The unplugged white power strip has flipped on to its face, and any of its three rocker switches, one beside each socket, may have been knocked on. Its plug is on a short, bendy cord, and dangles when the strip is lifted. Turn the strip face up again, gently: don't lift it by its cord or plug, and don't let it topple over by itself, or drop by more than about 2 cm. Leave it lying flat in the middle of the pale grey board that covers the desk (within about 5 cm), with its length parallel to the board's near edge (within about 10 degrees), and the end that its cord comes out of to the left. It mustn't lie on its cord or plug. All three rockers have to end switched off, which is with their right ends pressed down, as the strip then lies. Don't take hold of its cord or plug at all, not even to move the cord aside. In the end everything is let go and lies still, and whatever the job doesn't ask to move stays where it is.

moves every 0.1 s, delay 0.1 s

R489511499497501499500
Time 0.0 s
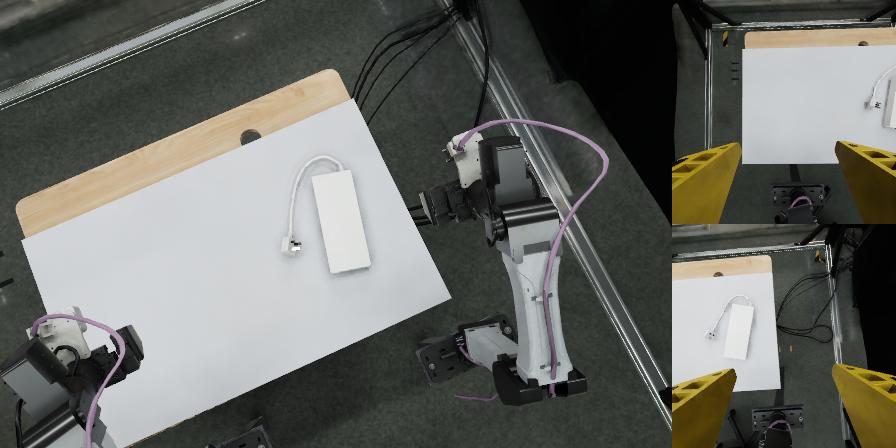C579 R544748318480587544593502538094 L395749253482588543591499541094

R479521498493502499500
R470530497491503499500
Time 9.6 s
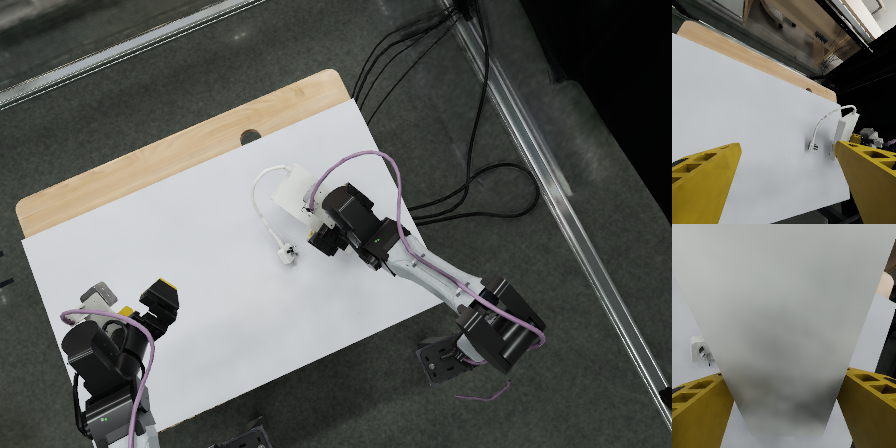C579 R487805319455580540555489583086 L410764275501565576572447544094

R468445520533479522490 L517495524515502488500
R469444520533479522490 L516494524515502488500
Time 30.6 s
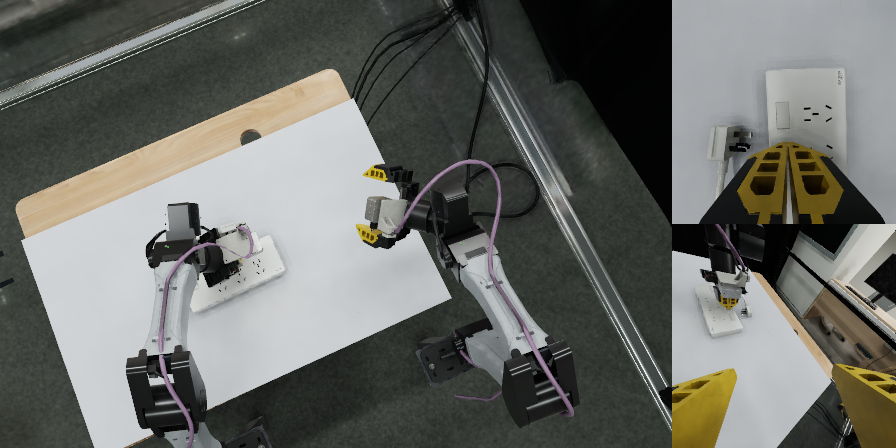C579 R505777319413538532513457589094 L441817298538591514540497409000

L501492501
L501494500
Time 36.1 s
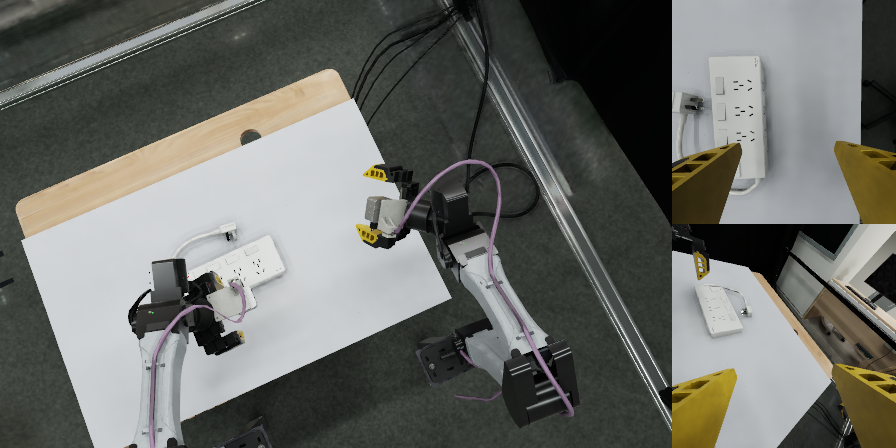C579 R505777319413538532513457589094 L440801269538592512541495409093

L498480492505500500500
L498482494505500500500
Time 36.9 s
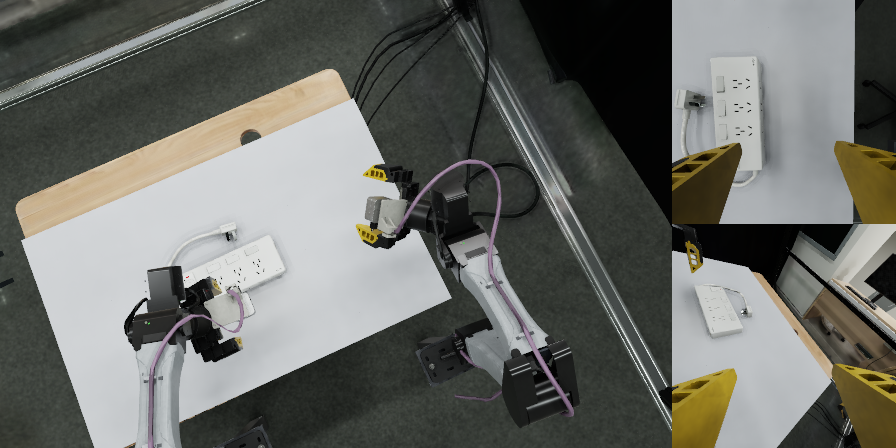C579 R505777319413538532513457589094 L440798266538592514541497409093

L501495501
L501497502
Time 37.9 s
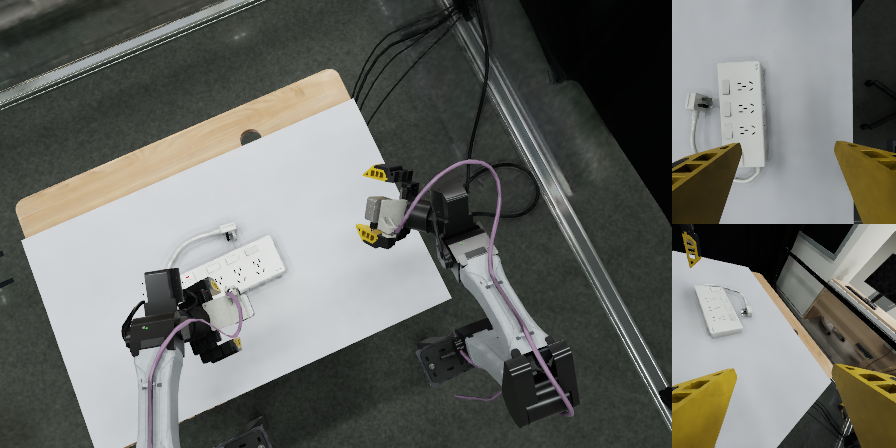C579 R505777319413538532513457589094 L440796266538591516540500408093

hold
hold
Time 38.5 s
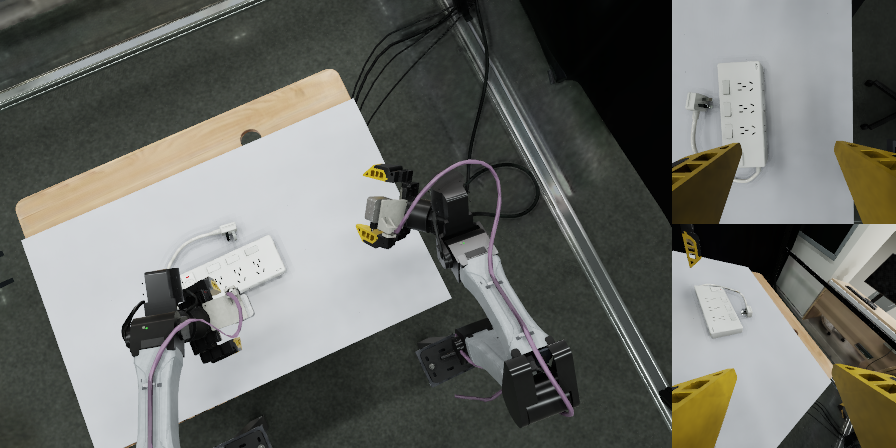C579 R505777319413538532513457589094 L440796266538591516540500408093

hold
hold
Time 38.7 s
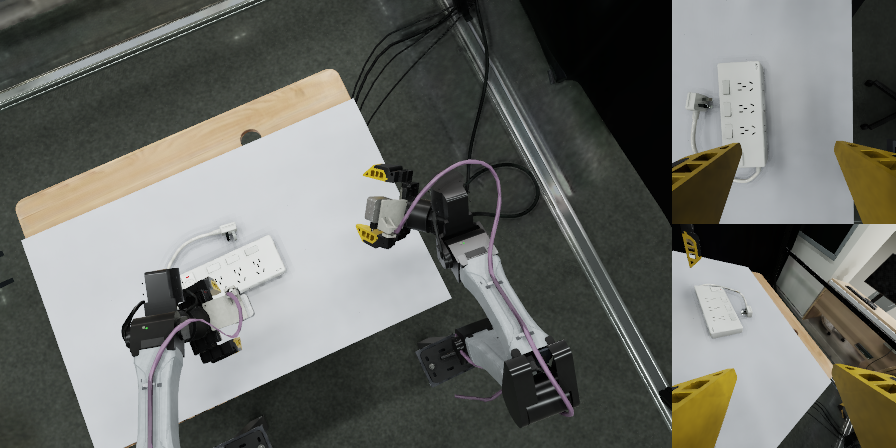C579 R505777319413538532513457589094 L440796266538591516540500408093

hold
hold
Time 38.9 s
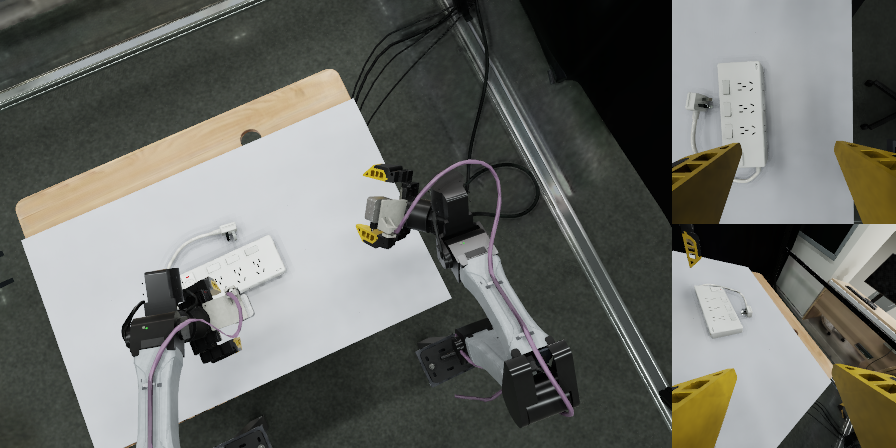C579 R505777319413538532513457589094 L440796266538591516540500408093

hold
hold
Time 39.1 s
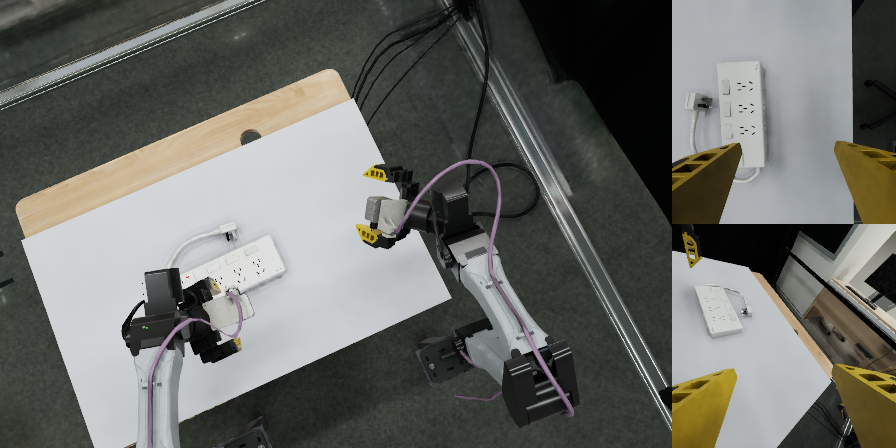C579 R505777319413538532513457589094 L440796266538591516540500408093

done
